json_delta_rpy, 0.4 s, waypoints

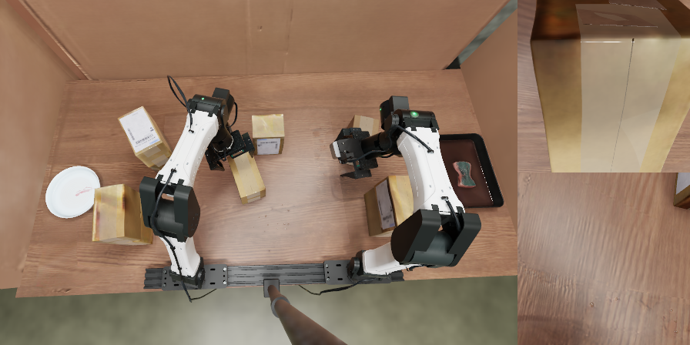R 314 -196 186, 7 52 -85, 97 16 18, 93. L 333 110 145, -17 -27 -95, 36 -91 19, 94. Camera 34 43 908, 32 0 -95, -3 -100 -1

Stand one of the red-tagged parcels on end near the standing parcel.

{"right": {"position": {"x": 0.3, "y": 0.0, "z": 0.3}, "grip": 1.00}, "left": {"position": {"x": -6.6, "y": -9.3, "z": -16.3}, "rotation": {"roll": -0.4, "pitch": -0.4, "yaw": 0.4}}}
